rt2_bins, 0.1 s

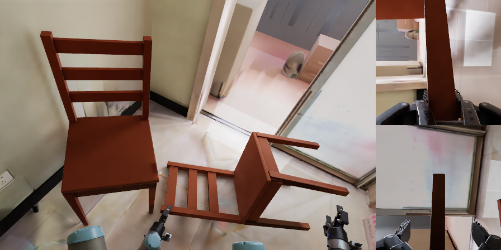R 361 -880 488, 88 -45 -16, -17 2 -99, 87. L 508 -121 91, 87 -45 -20, -17 10 -98, 38. Camera -10 8 1447, 66 -15 -74, -5 -99 16

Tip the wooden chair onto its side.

0 138 122 127 128 128 128 0 128 128 128 128 128 128 255
